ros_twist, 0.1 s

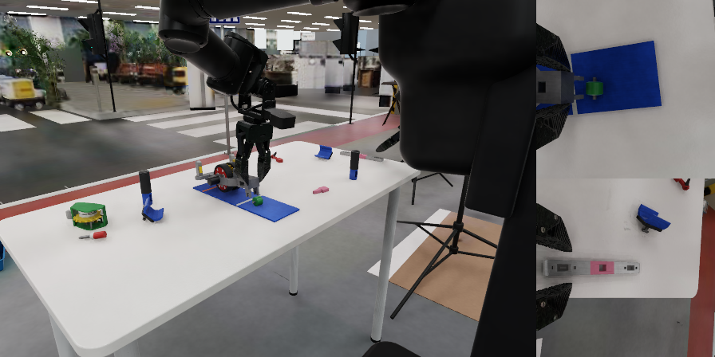R 384 -610 43, 70 9 -71, 13 -99 0, 40. L 432 18 69, 6 0 -100, 11 99 1, 40. Camera -232 644 403, 65 -68 -34, -72 -70 0

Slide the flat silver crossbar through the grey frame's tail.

right_twist: {linear: {x: 0.000, y: 0.000, z: 0.000}, angular: {x: 0.00, y: 0.00, z: 0.00}}
right_gripper: {position: 0.040}
left_twist: {linear: {x: -0.055, y: 0.012, z: -0.007}, angular: {x: -0.02, y: -0.02, z: -0.02}}
left_gripper: {position: 0.000}
